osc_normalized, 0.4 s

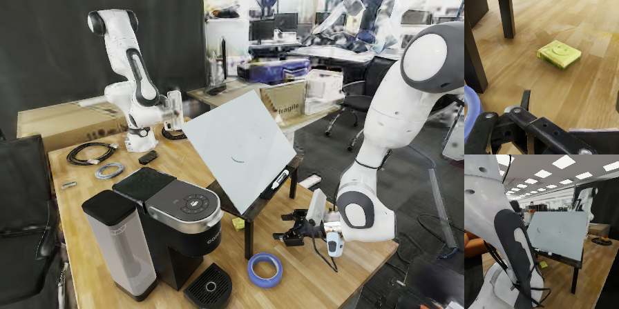R 555 -142 46, 88 24 -41, 27 -96 1, 89. Camera 244 414 698, 59 -64 -50, -75 -66 -3

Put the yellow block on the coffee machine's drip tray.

[0.094, 0.034, -0.069, -0.004, -0.007, -0.007, -1.00]
